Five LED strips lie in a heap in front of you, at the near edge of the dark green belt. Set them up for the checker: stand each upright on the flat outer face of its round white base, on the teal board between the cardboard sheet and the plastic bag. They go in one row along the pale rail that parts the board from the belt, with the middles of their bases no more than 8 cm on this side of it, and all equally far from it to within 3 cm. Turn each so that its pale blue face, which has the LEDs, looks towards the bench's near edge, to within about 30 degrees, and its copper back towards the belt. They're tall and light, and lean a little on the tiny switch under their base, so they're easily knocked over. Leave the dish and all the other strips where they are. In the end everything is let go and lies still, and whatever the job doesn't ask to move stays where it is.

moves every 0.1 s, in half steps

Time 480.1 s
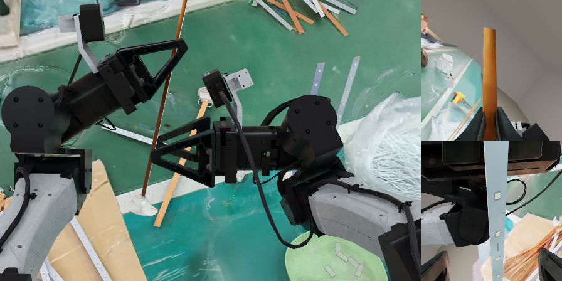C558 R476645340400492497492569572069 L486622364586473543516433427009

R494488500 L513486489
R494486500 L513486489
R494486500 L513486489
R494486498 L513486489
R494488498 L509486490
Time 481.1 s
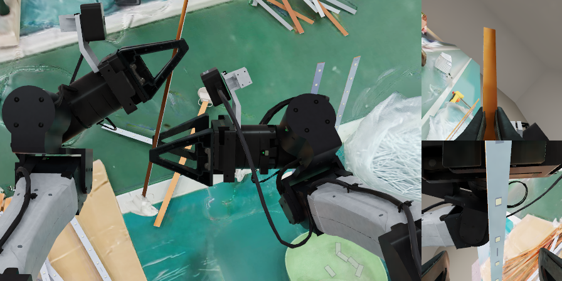C558 R476644340400491497492568573069 L486622364586473543515433428009

R498492499 L506488493
L504488493
L504488493
L506488493
L504488493
L506488493
L506488493
L504488493
R496502501500500500484 L504488493
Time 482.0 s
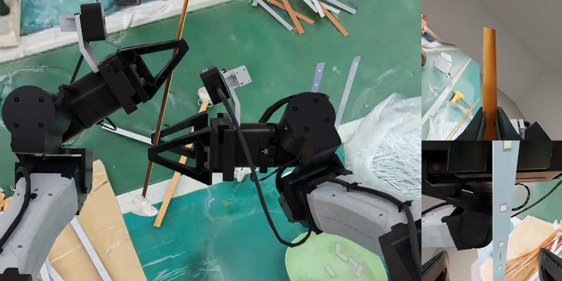C558 R475643340400491497492567573066 L486622364586473543515433428009

R491504504498500499484 L504488493
R488506505498500499475 L504488493
R490508508496502499483 L504488493
R494510509496502499460 L504488493
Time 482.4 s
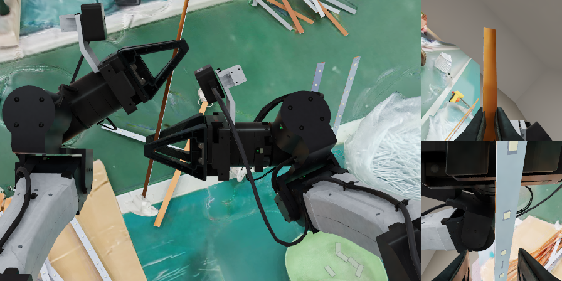C558 R474643340400491496491568573028 L486622364586473543515433428009

R496508507498502499462 L504488495
R498508506498502499482 L504490495
R498504499500498500492 L501492498
R498504499500498500492 L501492498
R498504499500498500492 L501492498
R498504499 L501492498502500501516
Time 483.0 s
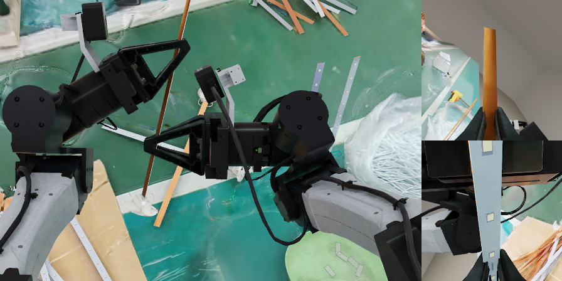C558 R474644341400491498492568573009 L487621364587473542514433427010

R498504499 L501492498502500501516
R499504498 L501494498500500500512
L501496498
L501496498
L501496498
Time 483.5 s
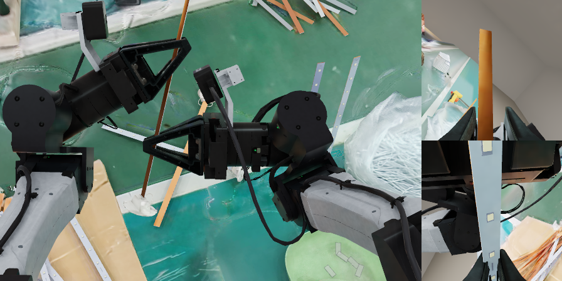C558 R473644341400491498492568573009 L487621363587473541514434427023

R512508501504508499492 L481502493498498499521
R524516504507518496492 L464506488498494499521
R538538519513540489492 L435526480495492505510
R550554530521560483492 L405548476491490510500
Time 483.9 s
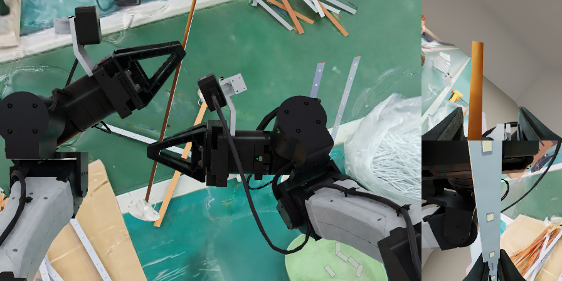C558 R475649341400496505501568573009 L483622362587474543516434427043

R559558543531572477492 L419590499483486522500
R564562553535580472492 L454624516476484535500
R569564558532582467492 L492632521483486545500
R574564562529584462492 L505618518502488552500
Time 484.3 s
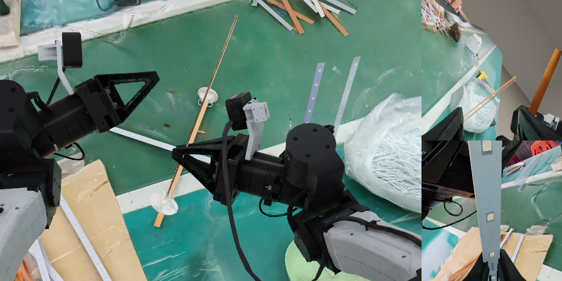C558 R483658347408506540536556575009 L474643366585499553531420448043

R579558561526584459492 L499620512508490560492
R583552560524584457492 L492628514507490566492
R592546558520586456492 L480626511505490574492
R601546557517588455492 L475626510501492581500
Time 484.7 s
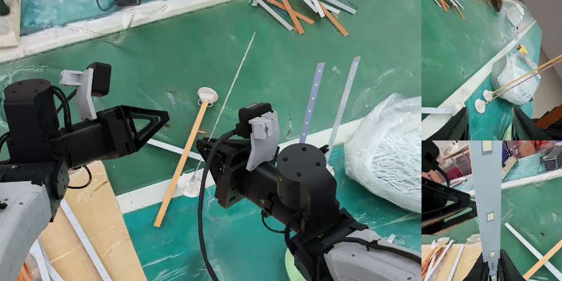C558 R491666356432517572572537559009 L474664365579531553555427461034

R611548549511588453492 L470632502493492585495
R619552541507590452492 L466636497487494586500
R624562526506588454492 L468646497482494580500
R627572514504586455492 L470652502479494575500
